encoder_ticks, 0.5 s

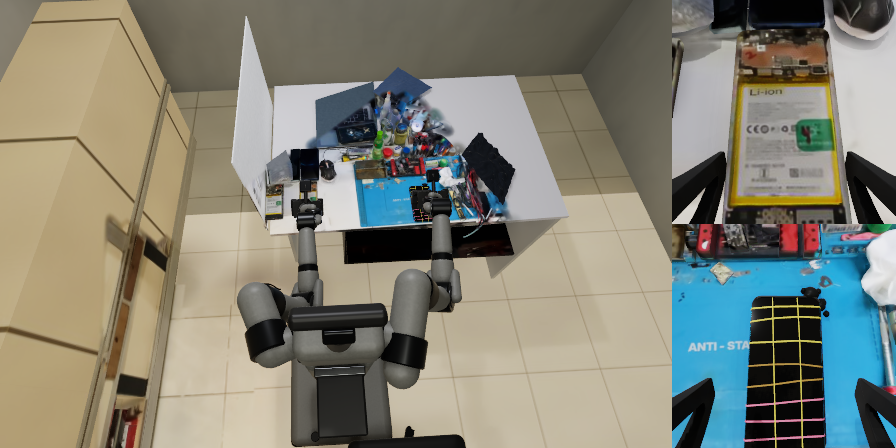R joints -8 26 10 -98 18 61 -11, 564 -370 100, 64 -1 -76, -1 -100 0, 89. L joints 6 -21 -4 -97 -24 54 -4, 589 84 55, 71 -2 -71, -3 -100 0, 75. Camera -158 4 1315, 46 -2 -89, -6 -100 -1
1954,2346,2159,936,2257,2744,1918,89,2118,1813,2001,941,1774,2657,2007,75

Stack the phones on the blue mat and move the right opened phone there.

1954,2346,2159,936,2257,2744,1918,90,2121,1810,1960,952,1770,2659,2006,34
